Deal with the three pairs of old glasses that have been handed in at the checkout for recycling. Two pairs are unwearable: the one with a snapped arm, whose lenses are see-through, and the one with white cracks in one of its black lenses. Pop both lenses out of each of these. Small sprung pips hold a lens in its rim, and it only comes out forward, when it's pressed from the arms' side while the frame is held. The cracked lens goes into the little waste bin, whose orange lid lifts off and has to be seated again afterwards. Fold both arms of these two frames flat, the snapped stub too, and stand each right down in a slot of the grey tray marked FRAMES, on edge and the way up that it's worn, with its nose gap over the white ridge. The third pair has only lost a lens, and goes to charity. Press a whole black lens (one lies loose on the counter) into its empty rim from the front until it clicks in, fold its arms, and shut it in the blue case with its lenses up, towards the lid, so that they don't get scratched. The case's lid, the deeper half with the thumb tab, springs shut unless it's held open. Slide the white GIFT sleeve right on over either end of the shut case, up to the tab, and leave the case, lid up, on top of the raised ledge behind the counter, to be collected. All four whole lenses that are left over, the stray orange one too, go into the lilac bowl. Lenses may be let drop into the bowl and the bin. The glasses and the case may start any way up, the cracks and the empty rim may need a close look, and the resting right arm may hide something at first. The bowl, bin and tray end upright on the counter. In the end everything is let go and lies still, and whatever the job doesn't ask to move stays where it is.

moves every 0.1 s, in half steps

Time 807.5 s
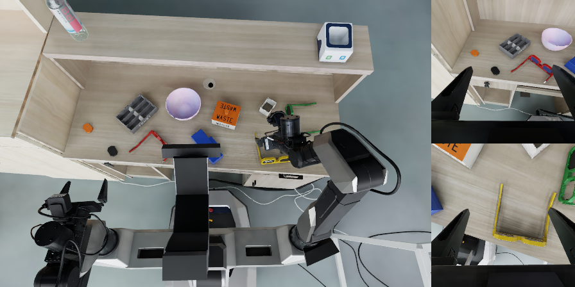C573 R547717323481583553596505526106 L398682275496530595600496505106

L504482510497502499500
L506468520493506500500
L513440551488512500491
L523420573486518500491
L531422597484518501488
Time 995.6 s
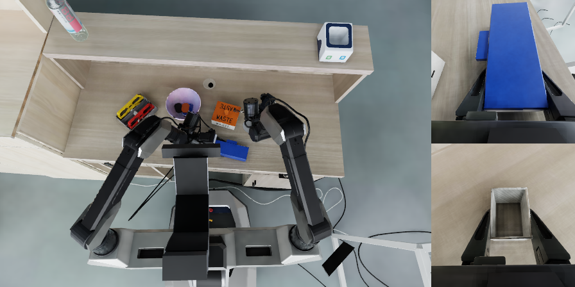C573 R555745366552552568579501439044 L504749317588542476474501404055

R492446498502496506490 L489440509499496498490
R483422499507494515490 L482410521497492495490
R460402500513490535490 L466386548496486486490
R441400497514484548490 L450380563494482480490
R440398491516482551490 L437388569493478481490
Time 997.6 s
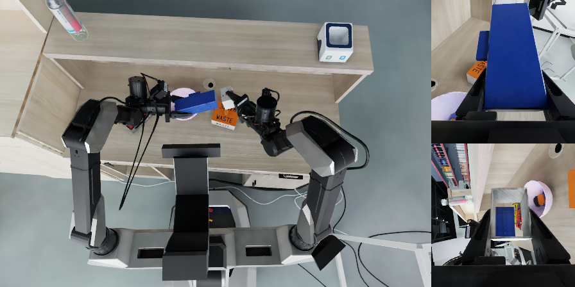C573 R508690349445533577527594479044 L473698344599515503506478403055

R483490504505502504490 L501494502
R490488504505500504490
R496486505
R499486506
R499486506
R499486506
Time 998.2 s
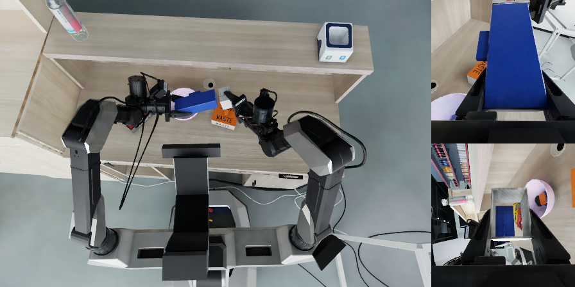C573 R506690349445532577526594479044 L473698344599515503506478403055

R498490504
R499492503
R499494503
R499496503
hold
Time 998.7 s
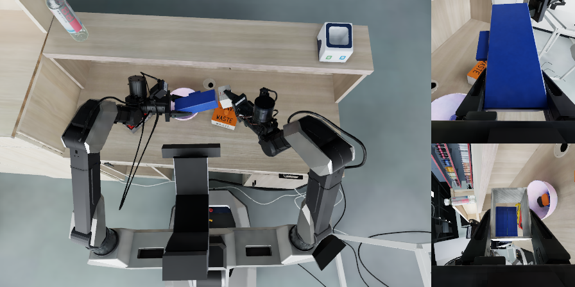C573 R506689349445530578525595480044 L473698344599515503506478403055

hold
hold
R494498499500504500490
R490498499498506501490
R489496498
R494498499
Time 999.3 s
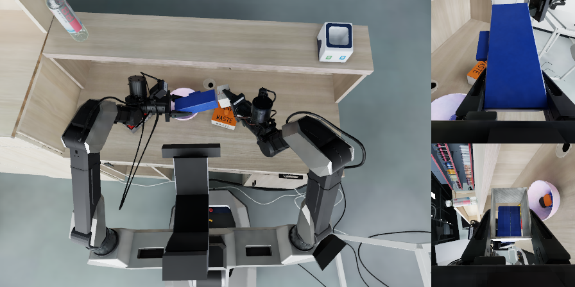C573 R505688349446530579524595480044 L473698344599515503506478403055

hold
hold
R497504499498502504490
R493508500
R494508499
R496506498
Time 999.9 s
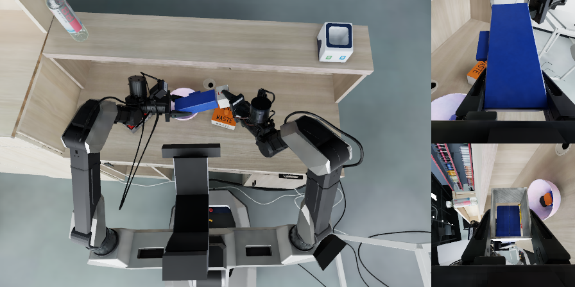C573 R504689349446530579522595479044 L473698344599515503506478403055

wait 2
R497502499
R493504500
R487504499
R485504498
R487502499
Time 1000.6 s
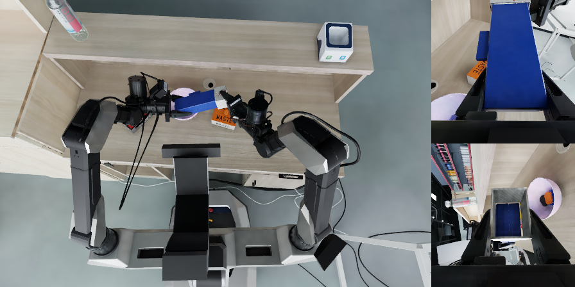C573 R502689349446530579522595479044 L473698344599515503506478403055

R487502499
R485504498
R486502500
R486502500
R486504500
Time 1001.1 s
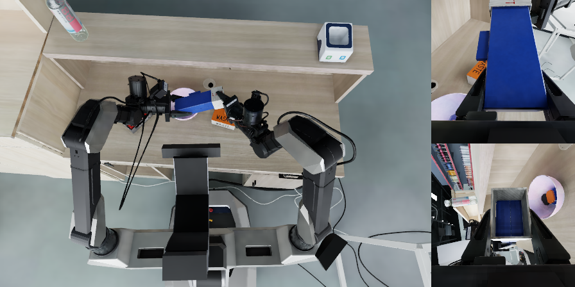C573 R499690349446530579522595479044 L473698344599515503506478403055

R486504497
R486504497
R486502500
R486502500
R486504500
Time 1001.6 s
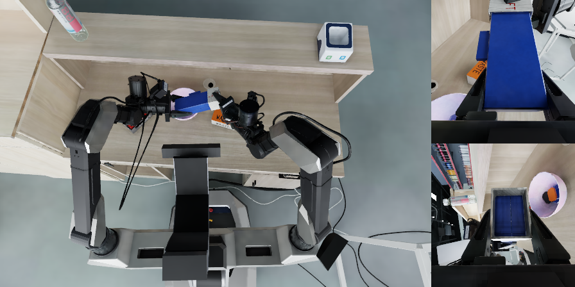C573 R496691348446530579522595479044 L473698344599515503506478403055

R485504498
R487502499
R487502499
R486502500
R486504500
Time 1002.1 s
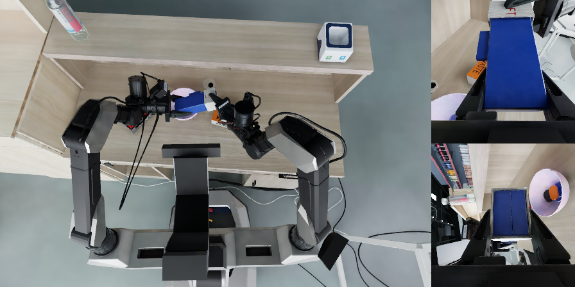C573 R493691348446530579522595479044 L473698344599515503506478403055

R485504498
R485502498
R487502499
R487502499
R486502500
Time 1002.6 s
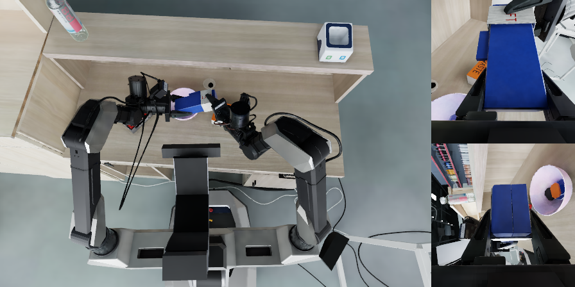C573 R490692348446530579522595479044 L473698344599515503506478403055

R486502500
R490502499
R493500497
R494500499
R494500499
R493500497
R494500499
R496500498
R496500498
R496500498
R496500498
R496500498
R496500498
R496500498
R496500498
hold
hold
R500500500
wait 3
R502500499
R503500501
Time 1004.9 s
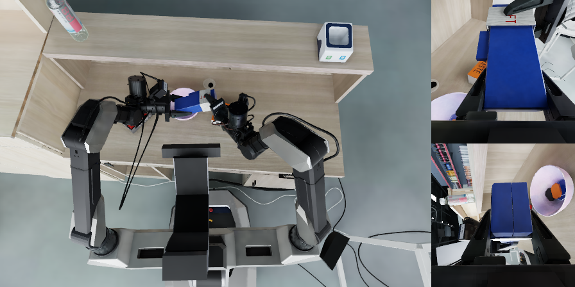C573 R489692348447530579522595479044 L473698344599515503506478403055

R503500501500500500525
R503500501500500500525
R506500501500502500520
R517500508501506497500 L493502504
R518500510501506497500 L491502508
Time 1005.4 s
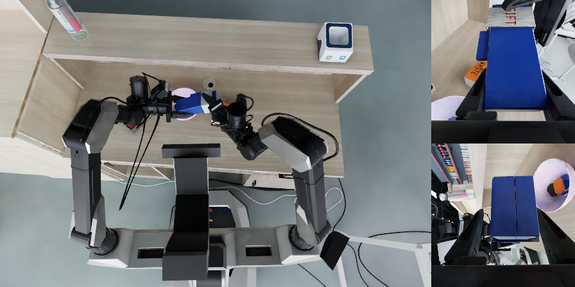C573 R487692347444530578522595479067 L474698343599514501504478403055

R515500509501506497500 L493502507
R512502507 L494502506
R513496494 L497500502
R517492482
R528482463
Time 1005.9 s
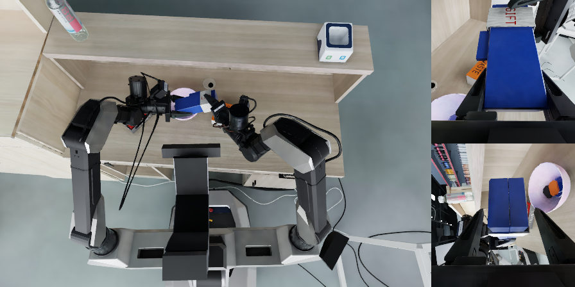C573 R491692345447531579523595478067 L474698344599515502506478403055

R538472447
R532474453 L494492506501496502490
R521476465 L491484513501492502490
R510484482 L472454537502480506490
R502492492 L455430560502470511490
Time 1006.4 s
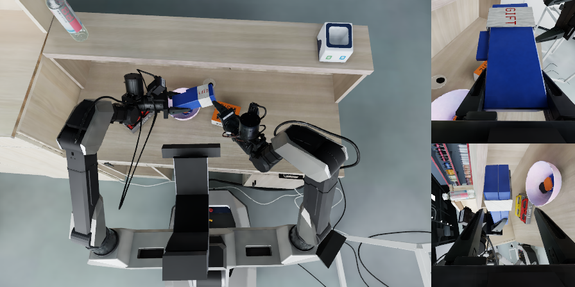C573 R497689337447531579523595478067 L470694349597519512516477404055

R498496497 L440414574505464511490
R498498497 L438412578508464512490
R498498497 L439426579506462513490
R498498497 L437436583503460512490
L432444586504458514490
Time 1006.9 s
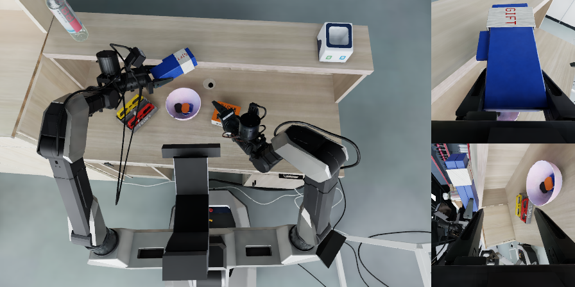C573 R496689337447531579523595478067 L454677368584530545551483416055

L428450588505456516490
L428462591507456515490
L427472594506454513490
L426496597502454515490
L425508595502454515490
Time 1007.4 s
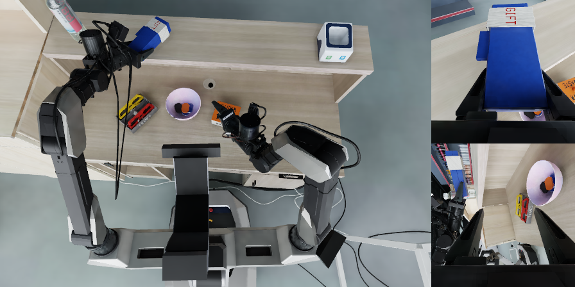C573 R496688337447531579523595478067 L435671391554538575582494443055

L439524579503462512490
L451534564504470510490
L475536535502484506490
L493530514
L499508506
